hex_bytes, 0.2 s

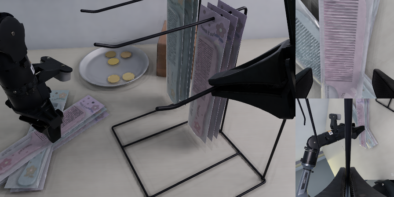R 71 167 191, -77 46 44, 27 86 -43, 4. L -232 403 343, 1 100 0, 78 -1 -63, 73. Camera 450, -3 69 72, 100 4 0

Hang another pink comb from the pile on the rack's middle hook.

800800800800800800FFF7F27F78467F57D180441C
